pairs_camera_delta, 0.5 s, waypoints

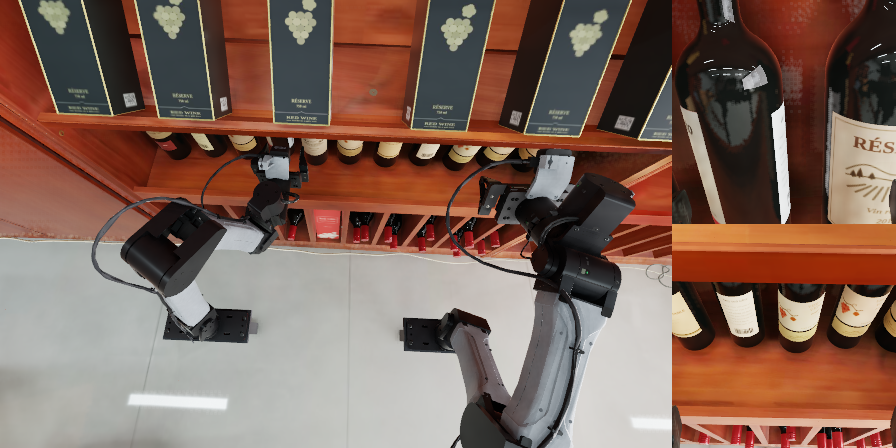R 331 -78 597, 0 -61 79, 100 2 2, 98. L -131 -186 791, 7 -93 35, 100 8 0, 88. Camera 837, 1 -33 -94

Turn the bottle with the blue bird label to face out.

R: position x=+0 y=+0 z=+0 | L: position x=-40 y=-16 z=-2 rotation rx=+0.9 ry=+0.8 rz=+0.6 grip=+1
